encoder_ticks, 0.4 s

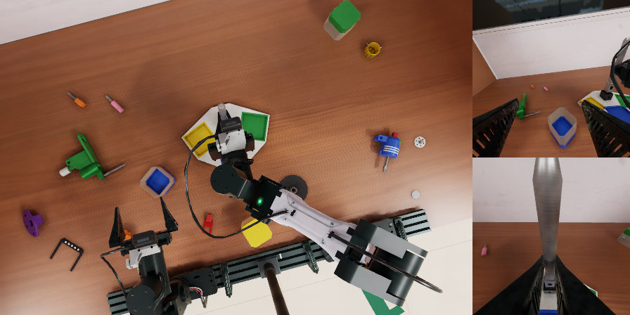R joints 49 106 51 31 47 18, 393 15 153, 97 -1 -26, -1 -100 0, 16. L joints -1 2 2 -4 1 9, 241 244 184, 100 -3 -6, -4 -99 -13, 94. Camera 263 22 888, 4 -1 -100, -26 -97 0
2601,3249,2634,2401,2578,2252,16,2038,2071,2070,2001,2057,2146,94

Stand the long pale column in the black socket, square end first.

2601,3264,2623,2422,2569,2255,0,2038,2071,2070,2001,2057,2146,94
